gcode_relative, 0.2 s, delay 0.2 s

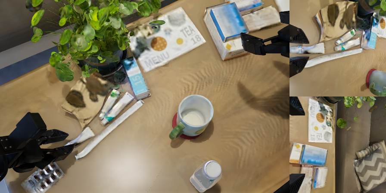R 429 -385 222, 76 2 -64, 3 -100 0, 108. L 447 140 45, 7 -62 -78, -100 -9 -1, 29. Camera 161 68 882, 33 -18 -92, -48 -88 0

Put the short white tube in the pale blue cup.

T1 G91 G1 X0.0 Y0.0 Z0.0 A0.0 B0.0 C0.0 S107.1
T2 G91 G1 X0.5 Y0.9 Z-6.2 A-1.8 B0.1 C0.2 S24.3
